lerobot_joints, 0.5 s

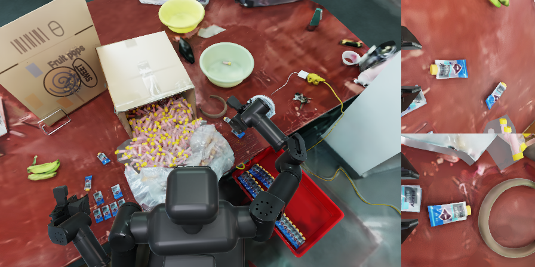R joints -66 -41 67 -79 -40 71 34, 574 -248 76, 24 21 -95, 71 -71 2, 49. L joints 36 12 60 -133 -9 62 -66, 201 561 63, 66 3 -75, 6 -100 1, 49. Camera -114 -24 1282, 47 -1 -88, -4 -100 -1
{"right_j1.pos": -65.8, "right_j2.pos": -40.7, "right_j3.pos": 66.9, "right_j4.pos": -79.1, "right_j5.pos": -39.6, "right_j6.pos": 71.3, "right_j7.pos": 33.8, "right_grip.pos": 47, "left_j1.pos": 36.4, "left_j2.pos": 12.4, "left_j3.pos": 60.1, "left_j4.pos": -132.6, "left_j5.pos": -8.7, "left_j6.pos": 61.9, "left_j7.pos": -66.1, "left_grip.pos": 46}

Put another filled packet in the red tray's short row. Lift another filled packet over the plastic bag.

{"right_j1.pos": -75.2, "right_j2.pos": -27.2, "right_j3.pos": 81.5, "right_j4.pos": -57.2, "right_j5.pos": -28.8, "right_j6.pos": 58.7, "right_j7.pos": 48.0, "right_grip.pos": 48, "left_j1.pos": 36.4, "left_j2.pos": 12.4, "left_j3.pos": 60.1, "left_j4.pos": -132.6, "left_j5.pos": -8.7, "left_j6.pos": 61.9, "left_j7.pos": -66.1, "left_grip.pos": 48}
